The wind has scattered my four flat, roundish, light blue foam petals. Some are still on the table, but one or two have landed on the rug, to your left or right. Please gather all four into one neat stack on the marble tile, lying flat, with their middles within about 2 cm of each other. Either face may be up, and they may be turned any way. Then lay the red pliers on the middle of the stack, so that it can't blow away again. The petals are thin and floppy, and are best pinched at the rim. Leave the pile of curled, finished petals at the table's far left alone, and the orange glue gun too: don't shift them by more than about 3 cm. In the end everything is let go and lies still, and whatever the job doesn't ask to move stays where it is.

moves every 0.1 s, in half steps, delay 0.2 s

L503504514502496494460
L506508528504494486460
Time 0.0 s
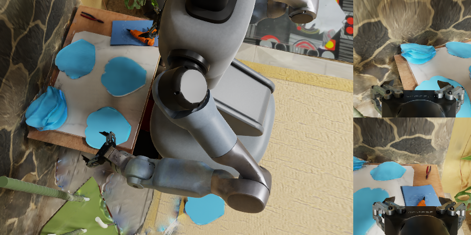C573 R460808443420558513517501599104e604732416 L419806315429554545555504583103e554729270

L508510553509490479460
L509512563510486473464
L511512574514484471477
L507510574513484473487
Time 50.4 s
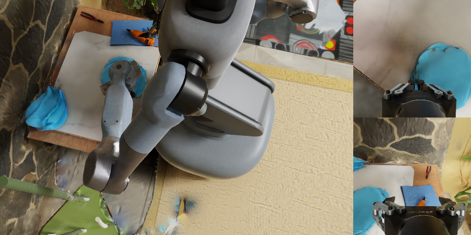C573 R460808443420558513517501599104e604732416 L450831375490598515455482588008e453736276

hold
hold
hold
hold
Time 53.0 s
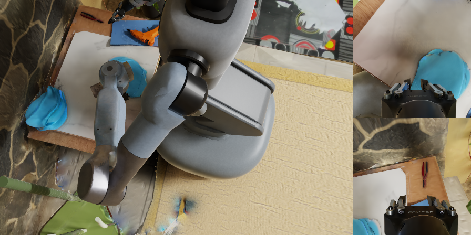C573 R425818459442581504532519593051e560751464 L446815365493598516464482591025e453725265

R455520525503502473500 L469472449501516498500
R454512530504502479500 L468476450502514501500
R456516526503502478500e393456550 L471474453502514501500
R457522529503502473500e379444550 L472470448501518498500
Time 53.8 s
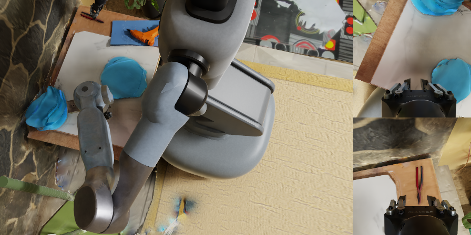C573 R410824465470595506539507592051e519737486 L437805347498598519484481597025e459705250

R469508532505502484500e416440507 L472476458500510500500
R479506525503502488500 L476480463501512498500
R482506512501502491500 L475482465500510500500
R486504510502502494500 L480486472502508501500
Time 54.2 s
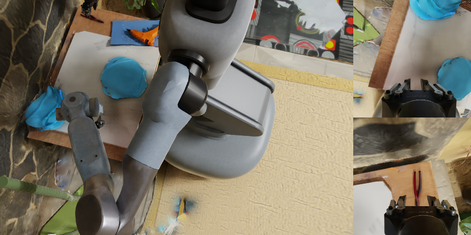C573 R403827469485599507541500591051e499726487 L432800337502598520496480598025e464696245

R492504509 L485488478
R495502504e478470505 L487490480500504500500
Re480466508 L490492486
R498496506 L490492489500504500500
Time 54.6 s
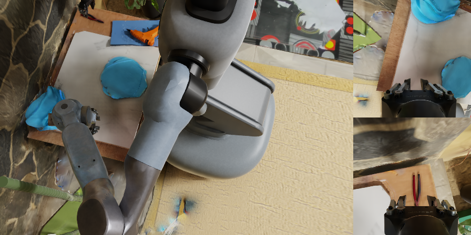C573 R401828470487599507542499591051e493722486 L429798332503598521500479598025e466693243

R500496507 L492492487
L490492486500504500500
Re482468505 L492494487
Re482470505 L493496493
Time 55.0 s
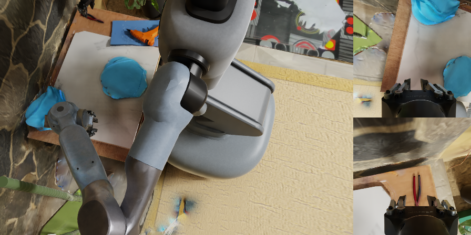C573 R401828470487599507542499591051e491718488 L428796330504598521503479598025e467691242

R497496508 L497498498
hold
R503504499
hold
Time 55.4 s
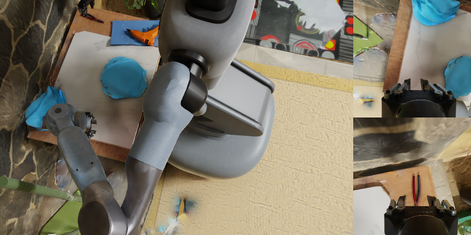C573 R401827471487599508541498591051e490715488 L427796328504598521504479598025e468691242

hold
R497498501
hold
hold
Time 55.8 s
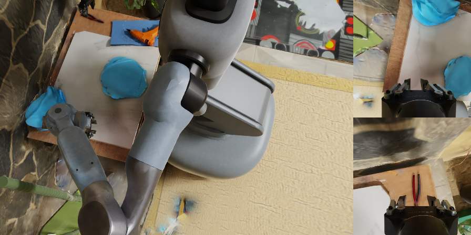C573 R401828470488599508541498591051e490715488 L427796329504598521504479598025e468691242

hold
R497506501
R496510502
R497510501501498498500
R498514499e481480497
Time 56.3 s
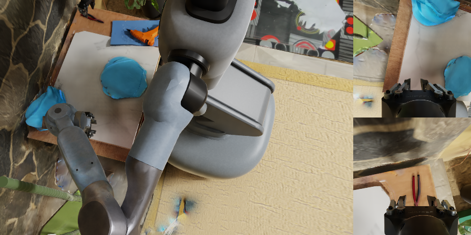C573 R401828471487599508542498591051e489714488 L427796329504598521504479598025e468691242

R498516499e478476497
R498508506
R498508503500498500500
R496512499
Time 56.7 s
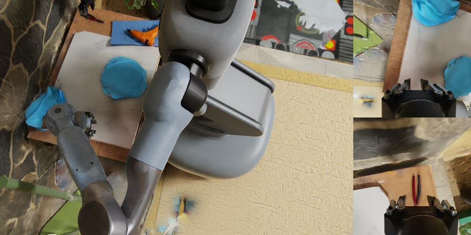C573 R401831472488599508541498591051e486712487 L427796329504598521504479598025e468691242

R497512501e482484495
R501516498e478480493
R497512505503496499500
R496508502
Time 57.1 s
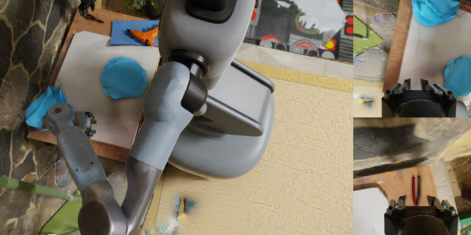C573 R400833471488599507541499591051e484711487 L427796329504598521504479598025e468691242

R498508499
R499510497
R502512497e484486495
R505512496e483482493
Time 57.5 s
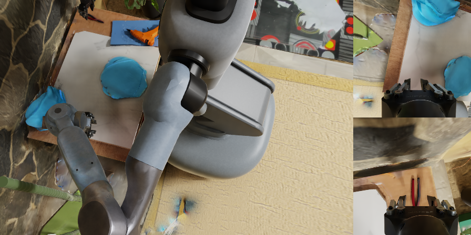C573 R399834472487599508540498592051e482710486 L427796329504598521504479598025e468691242

R500506500
R497506501
R499508497
R501510496e487490494
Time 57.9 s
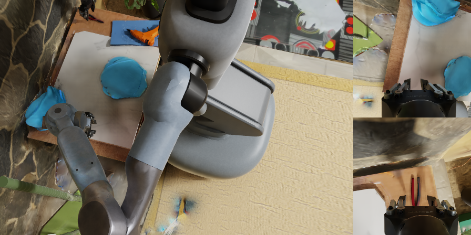C573 R399836472488599507539498592051e480708485 L427796329504598521504479598025e468691242

R503512495e486486493
R500506500
R500508500
R501510498
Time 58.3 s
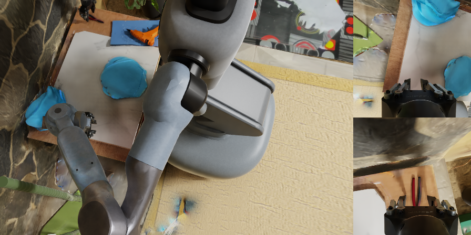C573 R399837472488599507539498592051e478707484 L427796329504598521504479598025e468691242

R500500500
R500500500
hold
hold
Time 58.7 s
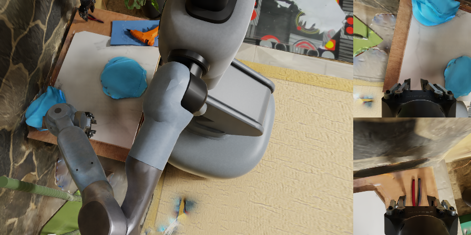C573 R398837472487599507540498592051e478707483 L427796329504598521504479598025e468691242

R501500496500500500460
R501498496500500500460
R501498498500500500460
R501498498500500500477
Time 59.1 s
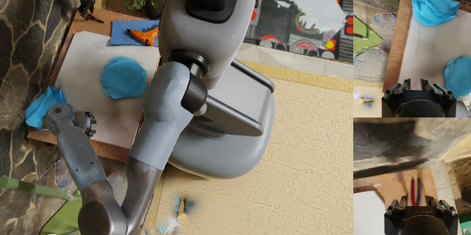C573 R398837473488599508540498592024e478706483 L427796329504598521504479598025e468691242

R500498500500500500477
R500498500499500502477
hold
hold
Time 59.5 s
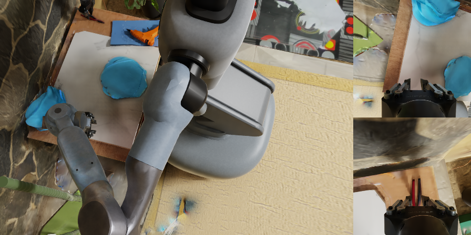C573 R399837472488599507539498592024e478706483 L427796329504598521504479598025e468691242

hold
hold
R502476494500498500490
R505454489500496500490
R511434469500492500490
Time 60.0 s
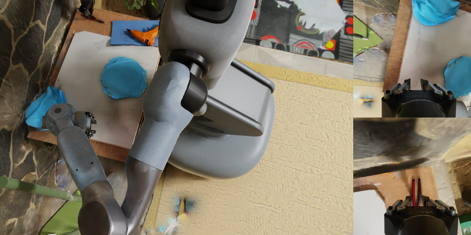C573 R399836472488599507539498592024e479705485 L427796329504598521504479598025e468691242

R520424451498488499490
R526448431497486501490
R529474426497486501490
R537494429498486499490e496480502
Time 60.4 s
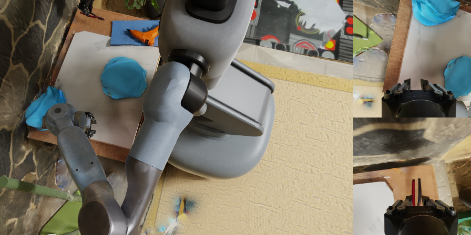C573 R402824467487599507534498594024e481699488 L427796329504598521504479598025e468691242

R534496434500486500490e492482497
R534498434500486500490
R538502424498486499490
R526504450498492499490
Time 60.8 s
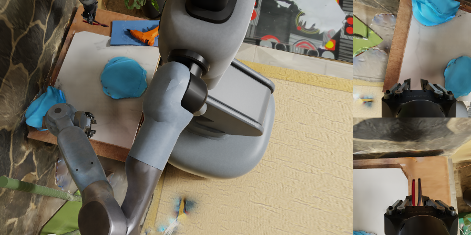C573 R408822454486599506526498597024e481695489 L427796329504598521504479598025e468691242

R526504450498492499490
R532504444501490498490
R539506425499488497490
R530506448498492499490
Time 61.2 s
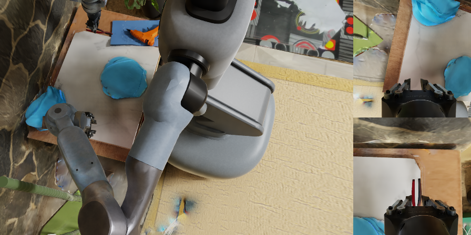C573 R412822444486599505520498598024e480696489 L427796329504598521504479598025e468691242

R529504452500492500490
R533504445500490500490
R540506424498486499490
R529506452499490497490
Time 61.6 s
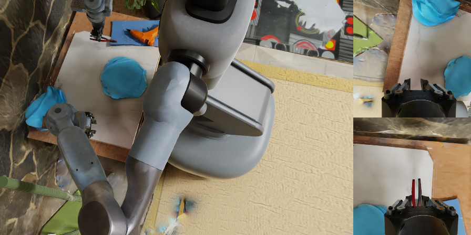C573 R417822433485599504514498599024e478697487 L427796329504598521504479598025e468691242

R529504452499492497490
R531502446500492500490
R540504424498486499490
R530504450499490497490
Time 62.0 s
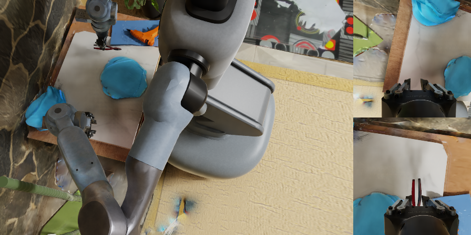C573 R422822423485599503508498600024e476698484 L427796329504598521504479598025e468691242

R529504452499492497490
R532504444500492500490
R542504425498488499490e488532475
R531504453498490499490e495528485
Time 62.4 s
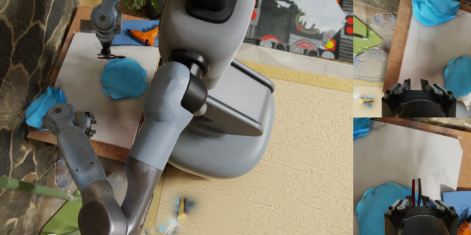C573 R428822410485599502500498600024e473701480 L427796329504598521504479598025e468691242

R523516458498492499490
R522524459500492500490
R528528454501492498490
R524524468501494498490
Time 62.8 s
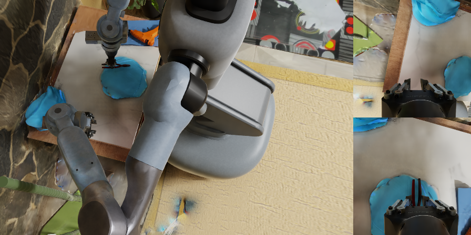C573 R432824402485599501494498600024e471705477 L427796329504598521504479598025e468691242

R514516475
R510516485498498499490
R508518488500496500490e506524494
R509518489e506526494
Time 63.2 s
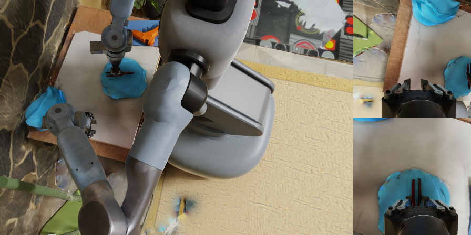C573 R436828396485599500491499600024e469709472 L427796329504598521504479598025e468691242

R510516488
R508514488
R507514490498498499490
R508514488
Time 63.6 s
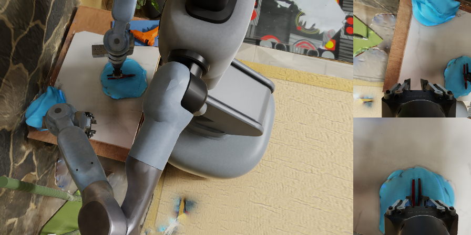C573 R437831394485599500489498599024e469712471 L427796329504598521504479598025e468691242

R506510494
R506506494
R504504498
R504502498
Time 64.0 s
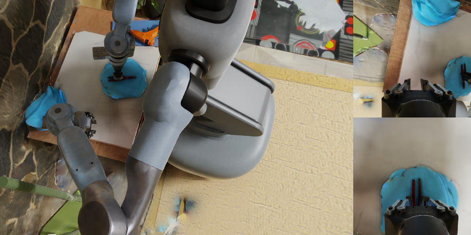C573 R437832393485599500488499599024e469713470 L427796329504598521504479598025e468691242

R504502498
R504502498
R504502498
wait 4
R502500501500500500518
R500498500500500500518
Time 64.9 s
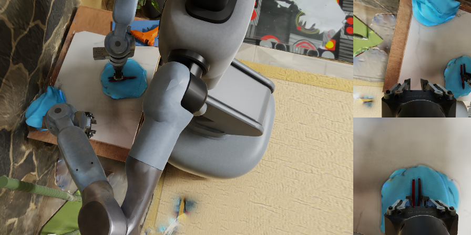C573 R437833393485599500488499599024e469714470 L427796329504598521504479598025e468691242

R500490500500500500516
R500482500500500500505
R497452501
R495426504
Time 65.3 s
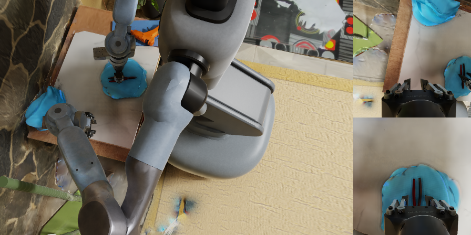C573 R438831392486599499488499599040e469712471 L427796329504598521504479598025e468691242

R493410500e510476525
R496412499e511478524
R499414497
R498412499
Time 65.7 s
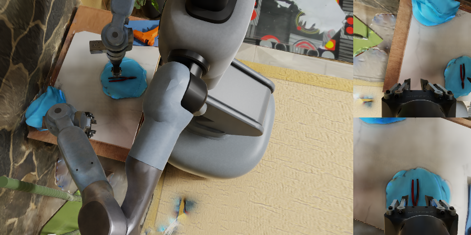C573 R438818393486599500488498599040e470708474 L427796329504598521504479598025e468691242

R496444499
R496480499
R499498504
R499500504
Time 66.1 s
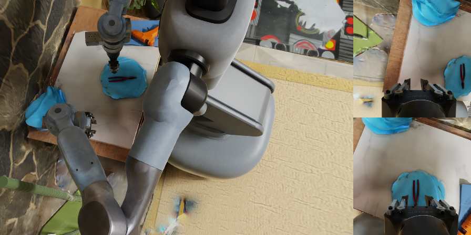C573 R438805392485599499488499599040e470703476 L427796329504598521504479598025e468691242

R499500504
R499500504
hold
hold
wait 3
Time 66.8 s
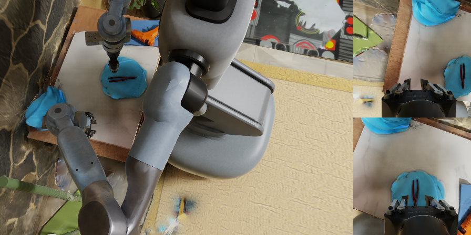C573 R438805393485599499488499599040e470703477 L427796329504598521504479598025e468691242

hold
hold
hold
hold
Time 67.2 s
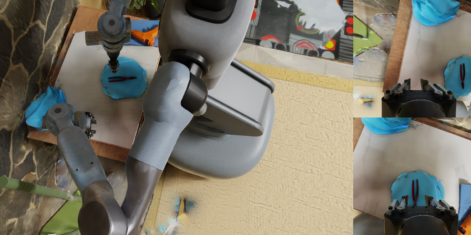C573 R438805393485599499488499599040e470703477 L427796329504598521504479598025e468691242

hold
hold
hold
hold
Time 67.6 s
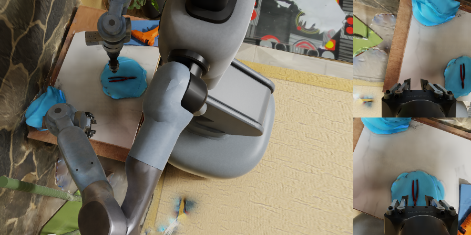C573 R438805393485599499488499599040e470703477 L427796329504598521504479598025e468691242

hold
hold
hold
hold
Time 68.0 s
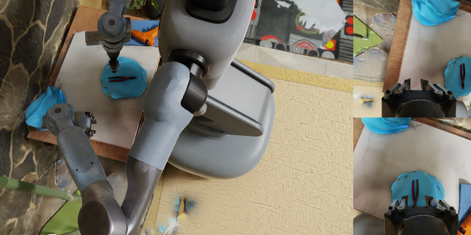C573 R438805393485599499488499599040e470703477 L427796329504598521504479598025e468691242

done
